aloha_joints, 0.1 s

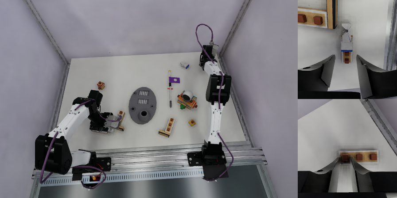R joints -8 144 119 -14 20 15, 632 -435 35, 67 -42 -61, -53 -85 1, 25. L joints -14 74 50 -66 15 91, 191 251 76, -5 -26 -96, -97 24 -1, 49. Camera -179 4 974, 50 -2 -86, -6 -100 -1
[-0.239, 1.287, 0.873, -1.145, 0.258, 1.589, 0.52, -0.139, 2.518, 2.069, -0.237, 0.346, 0.258, 0.26]

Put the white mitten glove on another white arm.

[-0.239, 1.287, 0.873, -1.145, 0.258, 1.589, 0.53, -0.142, 2.538, 2.093, -0.244, 0.348, 0.253, 0.26]
